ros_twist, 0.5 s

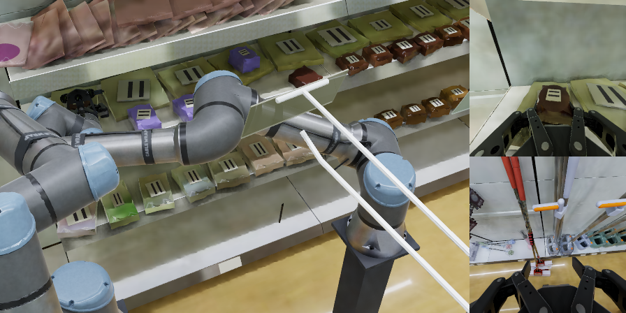R 379 -426 328, 49 -1 -87, -2 -100 0, 87. L -651 -223 41, -94 7 -34, 7 100 0, 62. Camera 716 -355 1080, -66 30 -69, 41 91 0

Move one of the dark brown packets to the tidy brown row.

right_twist: {linear: {x: 0.000, y: 0.000, z: 0.000}, angular: {x: 0.00, y: 0.00, z: 0.00}}
right_gripper: {position: 0.087}
left_twist: {linear: {x: 0.018, y: -0.001, z: 0.030}, angular: {x: 0.01, y: 0.16, z: 0.00}}
left_gripper: {position: 0.021}
